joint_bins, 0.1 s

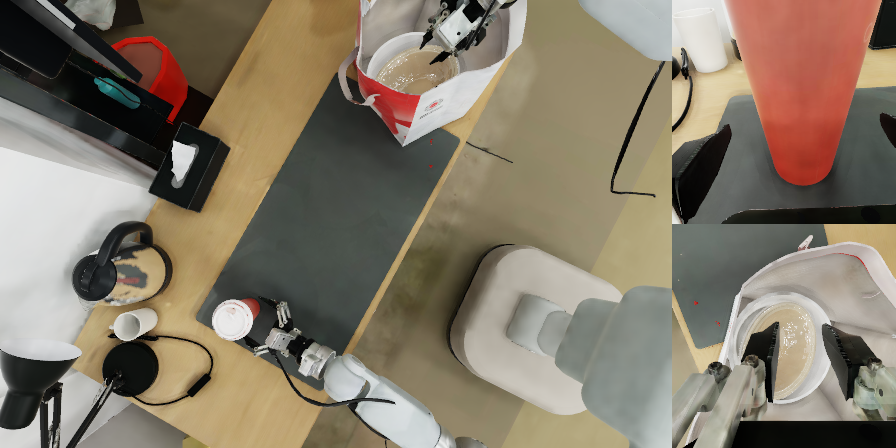R joints 69 63 -121 37 69 -11 -82, 677 -338 350, 29 24 -93, 92 -32 20, 29. L joints 26 -59 -5 -70 -42 22 -8, 798 324 64, 95 -4 -31, -4 -100 -1, 98. Camera 673 62 1063, 3 -5 -100, -90 -44 0

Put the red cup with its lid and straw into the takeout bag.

128 128 128 128 128 128 128 77 126 127 129 131 129 127 129 255
